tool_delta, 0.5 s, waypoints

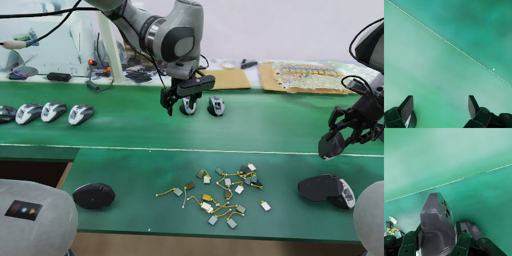R 444 540 516, -35 93 -7, 87 30 -39, 47. L -40 537 660, -9 100 -2, -85 -9 -52, 81. Camera 647, 0 68 73, 100 0 0

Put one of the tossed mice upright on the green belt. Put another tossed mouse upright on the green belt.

R570532447437514489460 L558687495476504436492
